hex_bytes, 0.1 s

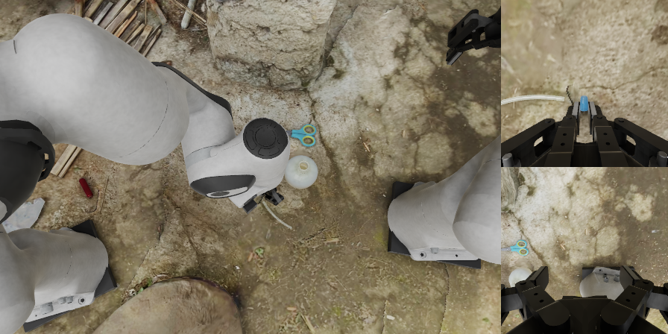R 387 518 349, 0 100 0, 98 0 -21, 85. L 24 830 208, 1 100 1, -65 0 76, 10. Camera 853, 0 95 30, 100 0 0

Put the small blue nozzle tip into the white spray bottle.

8008008008008008000057C27F573D74F77075AFF5
